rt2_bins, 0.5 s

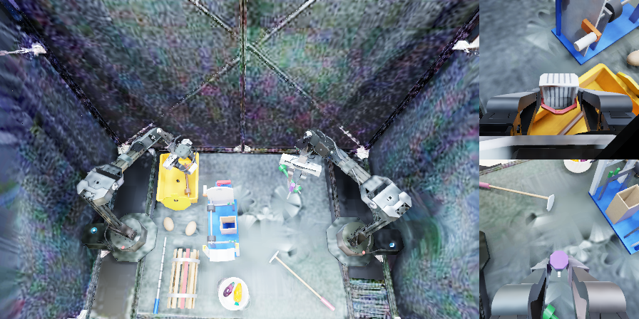R 160 -193 241, -58 21 -79, 36 93 -2, 16. L 274 220 140, -34 -56 -76, -85 52 1, 41. Camera -225 -6 1236, 45 2 -89, 2 -100 -1

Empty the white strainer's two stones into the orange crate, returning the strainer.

0 128 128 128 128 128 128 255 133 80 119 143 118 95 121
